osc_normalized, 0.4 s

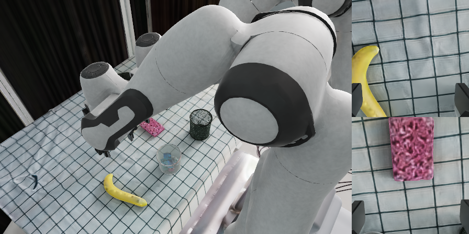R 499 115 126, -1 -1 -100, -7 -100 1, 85. L 478 312 153, 0 0 -100, -9 -100 1, 85. Camera 18 548 880, 42 -48 -77, -75 -66 -1

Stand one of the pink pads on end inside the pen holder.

[-0.013, -0.012, -0.194, 0.001, -0.005, 0.024, -1.00, 0.000, 0.000, 0.000, 0.000, 0.000, 0.000, -1.00]
